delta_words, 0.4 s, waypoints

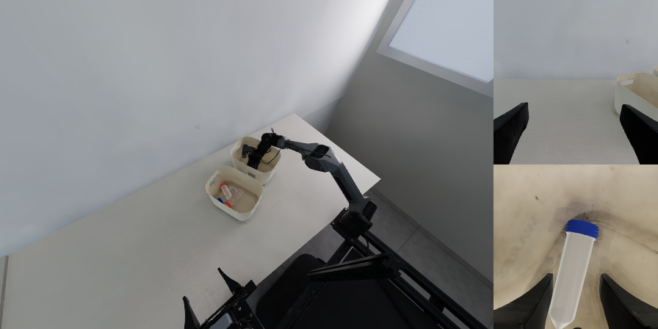R 11 807 550, -43 89 -15, 7 20 98, 50. L -113 567 -4, -61 11 79, 80 5 60, 99. Camera 840, 0 82 58, 100 0 0

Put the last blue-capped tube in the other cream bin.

R left 1 down 9 near 3 tipnear 1 open 1 L right 0
